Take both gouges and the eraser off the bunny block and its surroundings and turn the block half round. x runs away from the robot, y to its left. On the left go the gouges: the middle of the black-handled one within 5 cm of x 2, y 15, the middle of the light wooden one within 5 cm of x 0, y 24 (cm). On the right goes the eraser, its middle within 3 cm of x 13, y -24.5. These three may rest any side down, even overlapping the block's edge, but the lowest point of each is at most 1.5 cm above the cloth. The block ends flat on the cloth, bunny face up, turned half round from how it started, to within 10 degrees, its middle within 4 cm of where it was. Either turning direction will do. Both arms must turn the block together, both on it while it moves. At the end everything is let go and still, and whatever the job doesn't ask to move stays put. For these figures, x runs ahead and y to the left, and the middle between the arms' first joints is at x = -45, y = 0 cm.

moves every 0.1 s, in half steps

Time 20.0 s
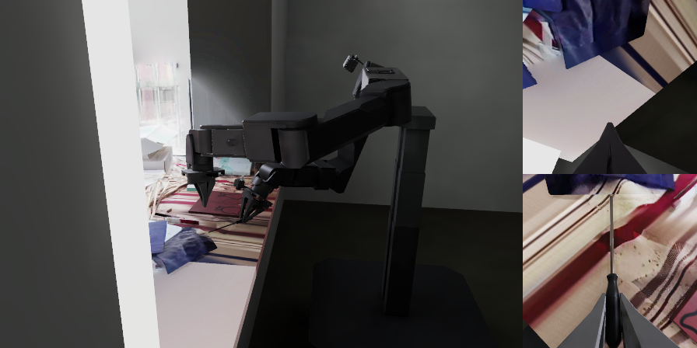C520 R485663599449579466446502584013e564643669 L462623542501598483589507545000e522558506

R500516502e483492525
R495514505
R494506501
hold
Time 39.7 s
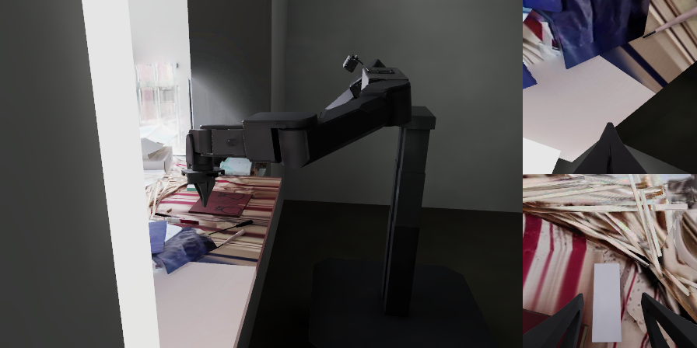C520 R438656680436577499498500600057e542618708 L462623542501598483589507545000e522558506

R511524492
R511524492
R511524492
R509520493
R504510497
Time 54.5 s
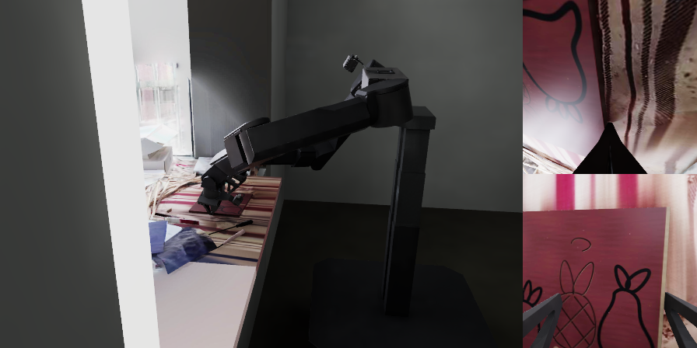C520 R467664657453588488514520597100e553629703 L456666621489593535475532409000e498573555

R508512471495496497500 L522512525
R510508472497496496500 L522510523504506497500
R510506472497496496500 L519510521
R500500500500500500500 L500500500500500500500
hold
hold
R501500494
R501500494
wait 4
R502502498
hold
hold
hold
R499498492 L503498508500502500500
R498496486498496498500 L506496515502504498500
R497492478 L509494523
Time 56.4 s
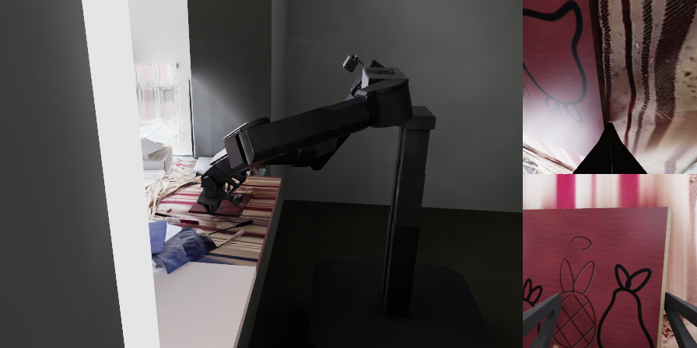C520 R468664657454588488513520597100e552629703 L456666621490593535475532409000e498573556

R494488473 L513490532504504497500
R491482467496498501500 L518486542506504497500
R490476459494494503500 L523480549506504497500
R490466459495494505500 L525468549508506497500
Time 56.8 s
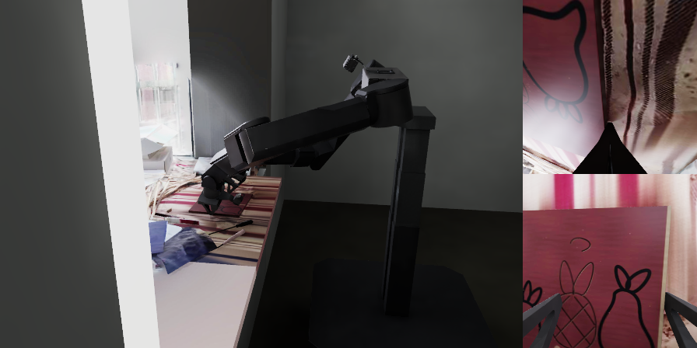C520 R467664657456589488515520597100e551629703 L456666620489594534477531408000e498573556

R490456461495494505500 L526456551510510499500
R490446457495486507500 L529446548510502499500
R491438453495478509500 L536442541510494499500
R495446452495466509500 L550454541512486498500
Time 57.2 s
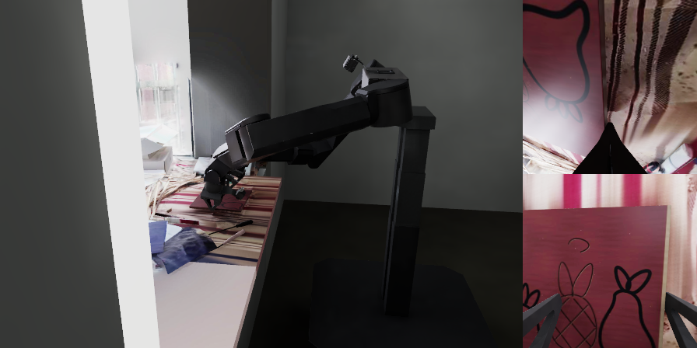C520 R467659657457589486509520598101e550627704 L458661619485594531485529406000e498570553

R499460452495458507500 L562466539514480498500
R503472453495458505500e481470525 L571474542516480496500
R507478449495456505500e481470521 L574482540515480494500
R505482451499456504500 L573484544516480496500
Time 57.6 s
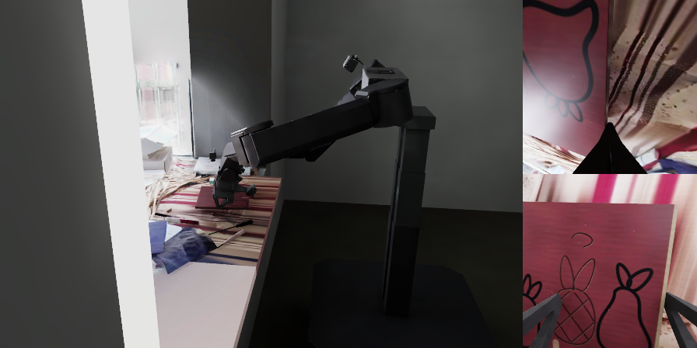C520 R467657655462589475484520597101e549621711 L466659617476593528508530405000e500574546

R505486449496458503500 L567480545516478498500
R505488449496458503500 L561476546516476500500
R507492449496458501500 L555474547516476500500
R507494449496458501500 L547472548516476500500
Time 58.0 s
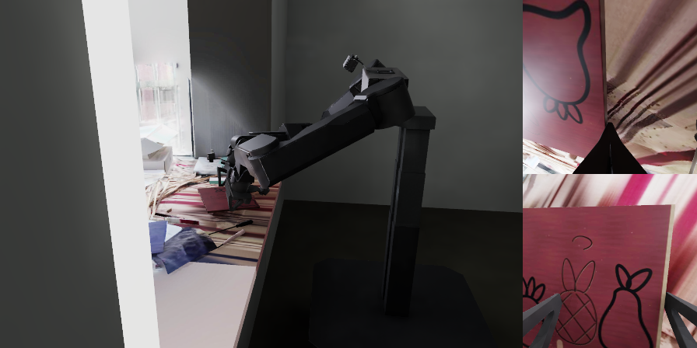C520 R467657653469589467460519589101e546617714 L476661616471593522530531409000e504586541

R508496446496458501500 L541472545516472502500
R509496448496460501500 L533470544517472504500e532582499
R511500450496460499500 L531472544517472504500
R511504452498460498500 L530472550517470504500
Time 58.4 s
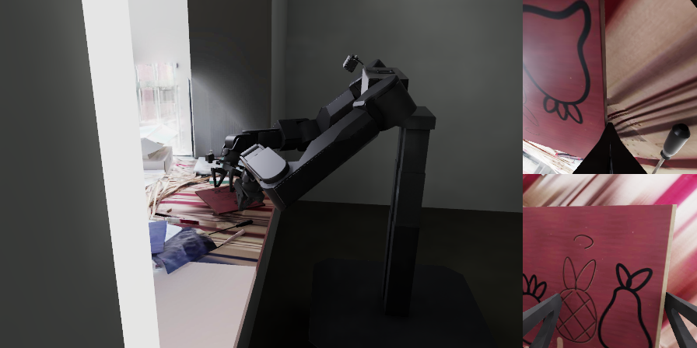C520 R466656650477589460438518576101e542612714 L484660617465592516550533420000e511601539

R509504452498460498500 L525472549515470504500
R509504448498460498500 L521474545515470506500
R510508442498460498500 L518476540515468506500
R513510439496458499500 L518476540513468506500
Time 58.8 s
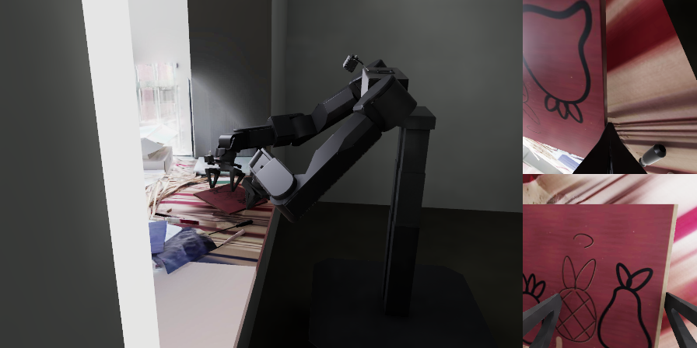C520 R465655648486589457421516559101e536605712 L490661620459591509566537435000e517611542

R514510441495460497500 L514474540513468506500
R514510443497460496500 L509472545513468506500e501516532
R516512441497458496500 L504472542511468508500e495508533
R518516443497458496500 L498472539508470511500
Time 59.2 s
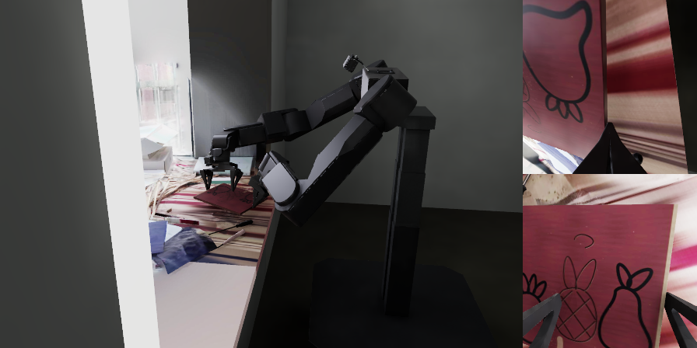C520 R464655646495589456410515540101e529600708 L494661623456590502578540452000e519616545

R522520442497460496500 L496474541507468509500
R524526444499460496500 L492474540507466509500e410390549
R517524451500460498500 L471464526498474516500
R512524468502468498500 L459468526501480518500
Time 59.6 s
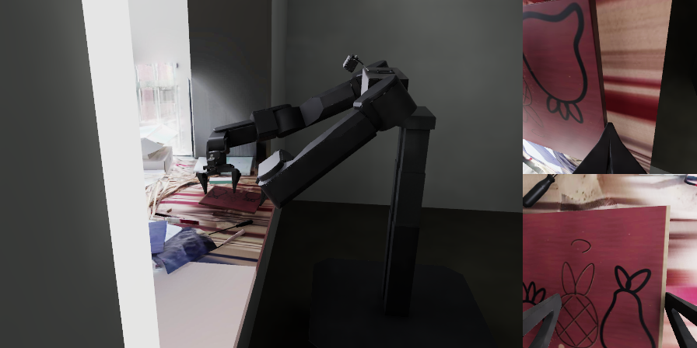C520 R464655640505589455402514515102e522594698 L500661629457590494588541474000e509604555

R518536473501478494500 L463484524500484514500e465446550
R523542478501486494500 L463500509499486510500e477460534
R518538487501494494500 L452498501498494512500
R515530492 L451494497499494510500
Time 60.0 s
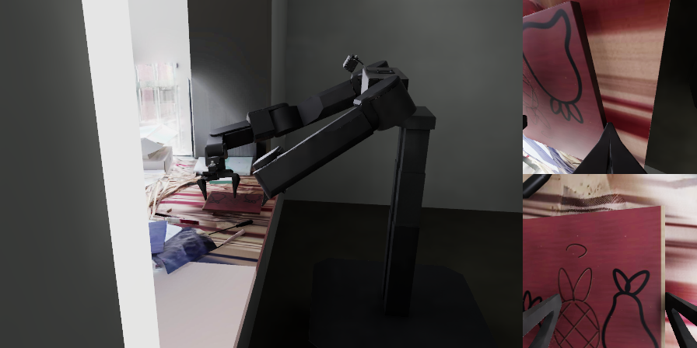C520 R464660638510589456401514507102e519591691 L502664633455589492588542478000e505599562

R515532490 L455492494499492510500
R515528490502496498500 L463496495499492508500e482460515
R515524492 L469500496499492508500e479458521
R509518495500498500500 L477494495497498508500
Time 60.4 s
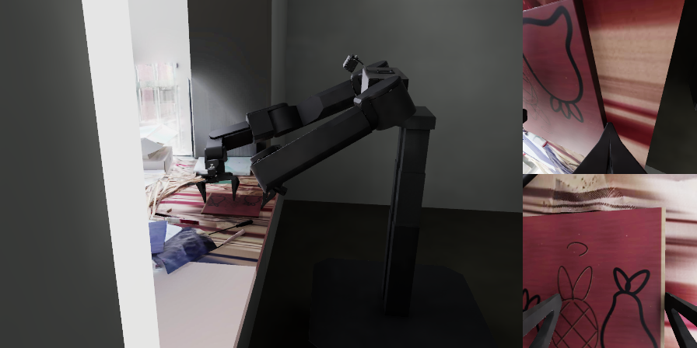C520 R464662638509589456401513507101e518590689 L501666632455589491588542480000e503596565

R508516497 L492498501501498504500
R502512500e492488489 L504500501e490480518
R496506501500498500500 L518500501500498500500e489478524
R491494505 L516490502
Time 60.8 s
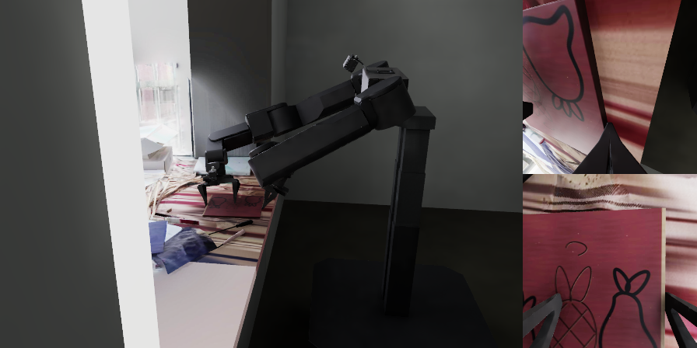C520 R465664637511589455401514505100e517590687 L502666632454588490588543483000e502593567

R484484504 L514484502
R482466505 L512468502e484456518
R481452507 L508454503e479438521
R490460530503504508460 L482458484504508501540
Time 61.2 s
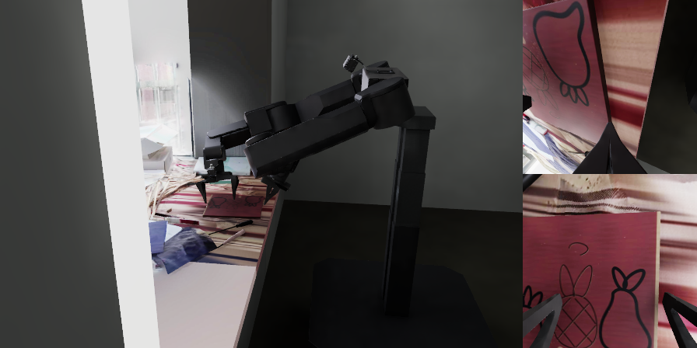C520 R464660638511591459401515505093e517588688 L503660632455589491588543482005e500586568

R496472557508504513460 L474482463511506490540
R509486577508502515460e532504598 L460494431508498485540e492448420
R521500572508500511460e534506584 L445486425508494489540e496440418
R530504564514496510460 L442478438509500493540
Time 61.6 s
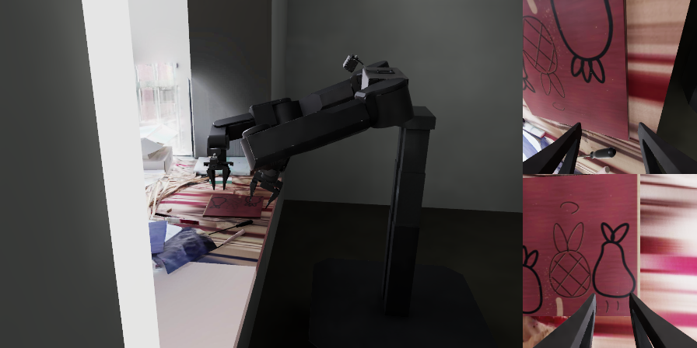C520 R463656652501594466400504509023e522588704 L497658623464593499592536483065e499577556

R527502559512500510467 L458490433508500487540
R533502562512498510486 L452490432508498489527
R534500568514500510500 L440482438511496490513
R543500560514500510500 L431482443511494490500
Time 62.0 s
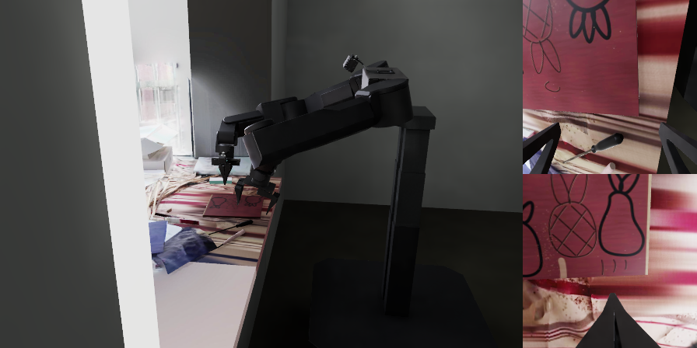C520 R467656665494597476401496510000e529589716 L492658612475597507595526481099e501571543

R552500551512498510500 L427486442509492491500
R567502533512498510500 L422486449509492491500
R574500520512498510500 L418486451509494491500
R579498490510496511500 L410486463511494492500e505486481
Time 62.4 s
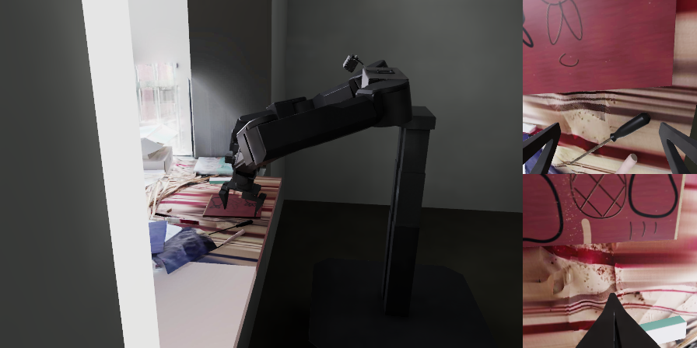C520 R478656673487598487401488511000e539592727 L481657605485598514597517480100e502566537

R575498475510496513500 L407488471511492490500e501494496
R573498457508494513500 L407490489511490490500
R568498454510496511500 L409496501509490491500
R561498447510496511500 L424492535511496490500
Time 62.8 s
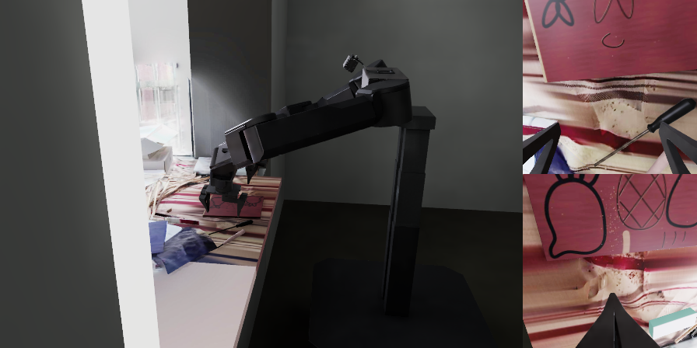C520 R489656667478597497403478510000e545597730 L468657604495598521598508483100e501566541

R554500438510496511500 L431488551511496490500
R548504430509496509500 L446486560511496490500
R548506416509494509500e470514460 L457488563511496490500
R544508417509496509500e461506455 L478492568512498488500
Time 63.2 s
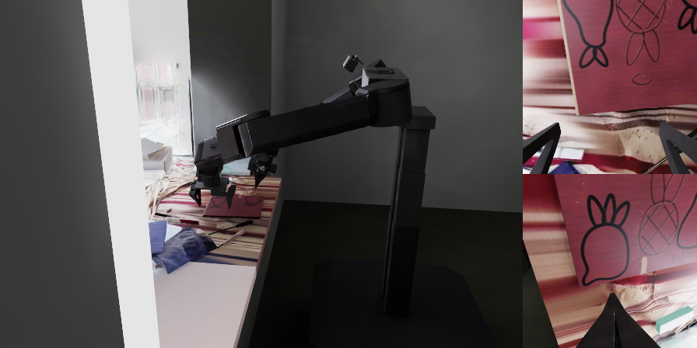C520 R495656657471596505405471511000e543602725 L462656614504596527598501482100e498567553

R540506427513492508500 L484496569512496488500
R520490426512494512500 L496500569512498486500e496530559
R522494426510496513500e434470437 L502508566510498486500e500534559
R519498451505494507500e441452458 L500510544509496491500
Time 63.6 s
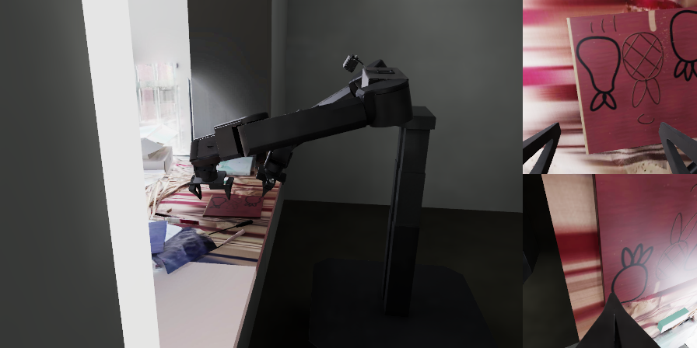C520 R502659643465592515407464507000e534602713 L461655629512593534598494481100e497571567

R512492468509492509500 L499508535507496493500
R512500468507500507500 L499504533509496491500
R520506459509494505500e447454439 L504508540509498491500
R513500466507494503500e454454446 L505510538507498493500
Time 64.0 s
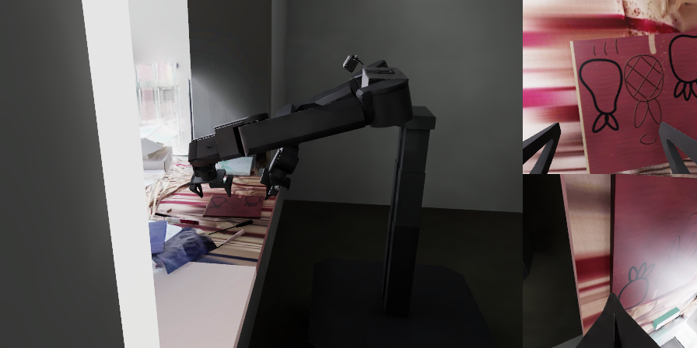C520 R504659636461590520409459505000e525595704 L461655636517591538598490481100e497574574

R502502488505496503500 L501516518
R503512495 L499520506
R506518497e483478480 L500522502
R503518495e478470473 L505522503
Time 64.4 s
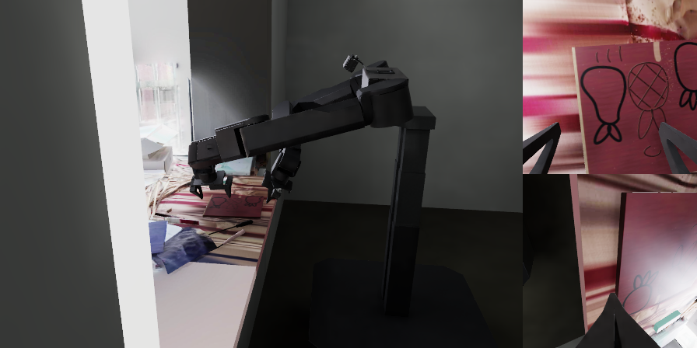C520 R506661634460590519409459504000e522592700 L461657638517590540598489483100e497575578

R498512500506498501500 L505522505
R492510503 L505522503
R496514503 L505520503
R499510504e488478484 L504516499
